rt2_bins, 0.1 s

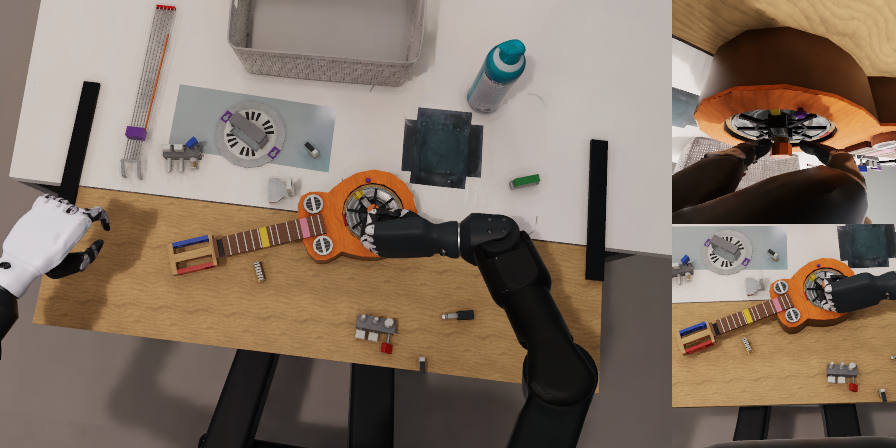R 520 -69 64, 56 44 -70, -64 77 -3, 25, tips -16 95 167, -16 145 177, -33 104 137, -39 104 115, -53 104 115. L 405 331 175, 5 -52 -85, 91 -33 25, 20, tips 42 110 147, 41 159 145, 50 116 106, 63 116 91, 86 113 82. Camera 297 -33 1038, 20 3 -98, 14 -99 0

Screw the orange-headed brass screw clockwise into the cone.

0 128 128 128 128 128 128 136 128 128 128 128 128 128 128 128 128 128 128 128 128 128 128 128 128 128 128 128 128 160 128 128 128 128 128 128 128 128 128 128 128 128 128 128 128
